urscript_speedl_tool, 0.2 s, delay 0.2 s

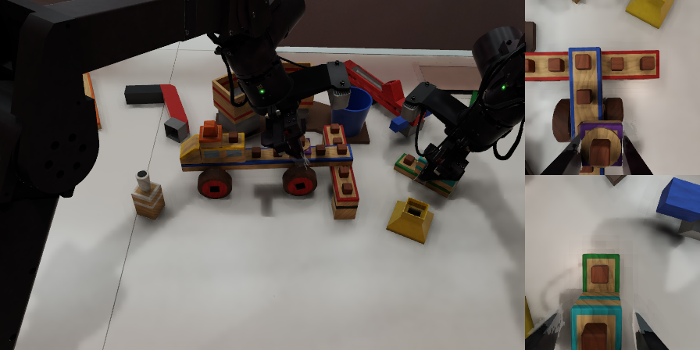R 278 496 481, -26 94 20, 64 2 77, 58. L 58 437 460, 43 90 -1, 1 -1 -100, 31. Camera 533, 2 74 68, 100 -2 0

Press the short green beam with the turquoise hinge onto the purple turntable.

speedl(in_tool([0.001, 0.002, 0.031, 0.00, 0.00, 0.00]), a=5) # right
rq_move(86) # right
speedl(in_tool([0.002, -0.032, 0.010, 0.00, 0.00, 0.00]), a=5) # left
rq_move(255) # left
